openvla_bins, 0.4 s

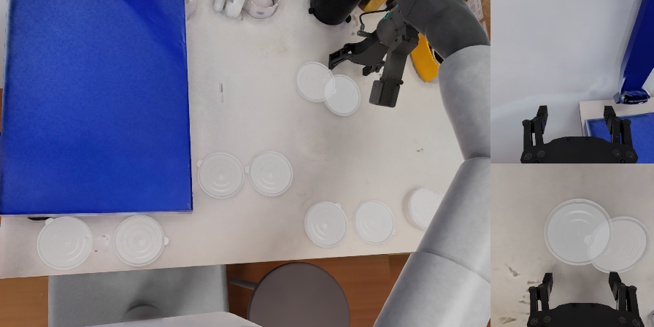R 217 -199 936, -30 22 93, -95 -11 -28, 72. L -403 -269 607, -3 -87 50, 98 8 20, 72. Camera 840, 22 -23 -95

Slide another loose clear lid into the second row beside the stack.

121 134 142 131 124 113 255 128 128 128 128 128 128 255
